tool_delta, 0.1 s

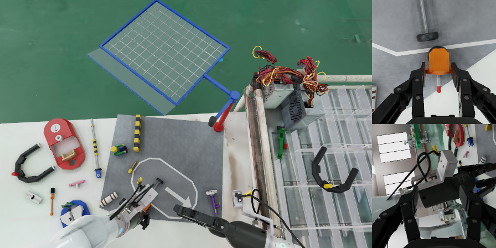R 5 683 -11, -92 20 34, 15 97 -17, 60. L -124 890 -7, 15 98 14, 74 -1 -67, 38. Camera 918, 4 94 34, 100 -4 0

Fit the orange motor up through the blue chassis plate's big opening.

R500500500500500500499 L500499497500500500462
